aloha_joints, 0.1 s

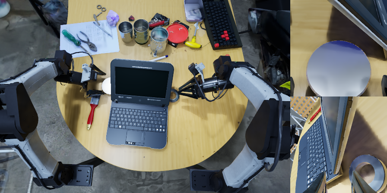R joints 0 124 85 -64 -64 -57, 363 -159 98, -10 90 -43, 71 -24 -67, 31. L joints 4 130 85 -51 57 94, 402 200 44, 2 -84 -54, -100 -4 2, 97. Camera 156 -11 723, 27 1 -96, 4 -100 0
[0.077, 2.260, 1.491, -0.886, 1.001, 1.646, 0.99, -0.001, 2.163, 1.482, -1.112, -1.114, -0.988, 0.31]

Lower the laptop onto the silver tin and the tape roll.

[0.097, 2.189, 1.502, -1.013, 1.012, 1.609, 1.00, -0.001, 2.163, 1.482, -1.112, -1.114, -0.988, 0.33]
